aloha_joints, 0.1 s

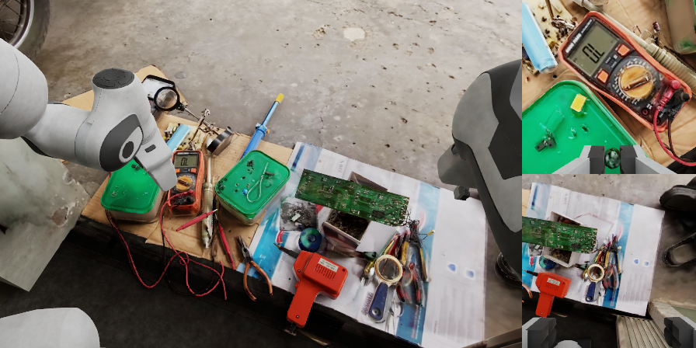R joints -10 -34 -15 -147 -8 112 27, 323 -399 370, -1 3 -100, -3 -100 -3, 78. L joints 23 9 -22 -147 11 155 77, 445 230 123, -1 2 -100, -65 -76 -1, 11. Camera 6 -100 840, 54 8 -83, 15 -99 0
[0.400, 0.159, -0.376, -2.574, 0.192, 2.703, 1.344, 0.14, -0.180, -0.602, -0.270, -2.560, -0.144, 1.954, 0.464, 1.00]

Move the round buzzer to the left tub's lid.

[0.423, 0.179, -0.348, -2.587, 0.162, 2.751, 1.300, 0.09, -0.180, -0.602, -0.270, -2.560, -0.144, 1.954, 0.464, 1.00]
